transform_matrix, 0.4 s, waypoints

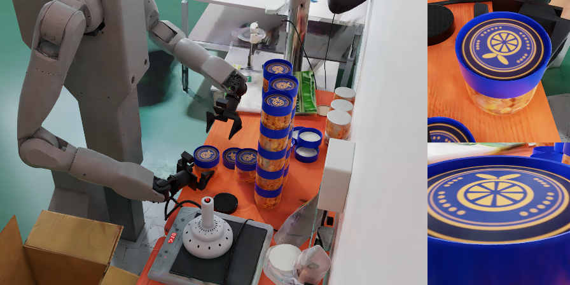R 383 -63 38, 48 87 -11, 88 -48 -1, 88. L 410 54 117, -14 -85 -50, -99 15 1, 89. Camera 819 -1474 1377, -21 74 -64, 96 27 0
right matrix: 0.058 0.876 0.479 0.383 0.094 -0.483 0.871 -0.063 0.994 -0.005 -0.111 0.038; gripper: 0.088
left matrix: -0.073 -0.988 -0.136 0.410 -0.498 0.154 -0.853 0.054 0.864 0.006 -0.503 0.117; gripper: 0.089

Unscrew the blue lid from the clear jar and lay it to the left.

right matrix: 0.058 0.876 0.479 0.383 0.094 -0.483 0.871 -0.063 0.994 -0.005 -0.110 0.038; gripper: 0.070
left matrix: -0.094 -0.981 -0.173 0.397 -0.494 0.196 -0.847 -0.013 0.864 0.006 -0.503 0.091
